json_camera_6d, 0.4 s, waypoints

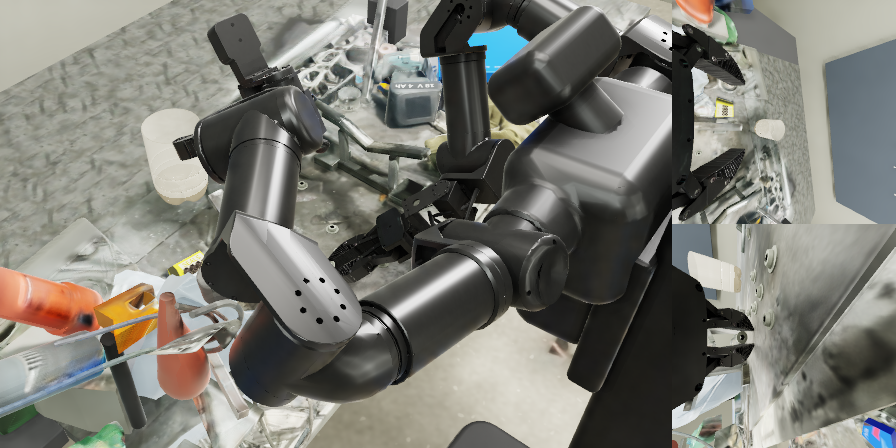R 1 82 1328, -82 47 33, 12 69 -71, 24. L -181 -135 1061, -54 0 84, 74 -47 48, 105. Camera 1005, 0 -72 -70
{"right": {"position": [0.001, 0.082, 1.328], "rotation": [0.563, 0.544, 0.622, 0.117, 0.692, -0.712], "gripper": 0.024}, "left": {"position": [-0.181, -0.135, 1.061], "rotation": [-0.392, -0.883, -0.258, 0.742, -0.470, 0.479], "gripper": 0.105}}

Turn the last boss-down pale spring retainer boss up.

{"right": {"position": [0.000, 0.085, 1.329], "rotation": [0.559, 0.546, 0.624, 0.121, 0.691, -0.713], "gripper": 0.037}, "left": {"position": [-0.181, -0.135, 1.061], "rotation": [-0.392, -0.883, -0.258, 0.742, -0.470, 0.479], "gripper": 0.105}}
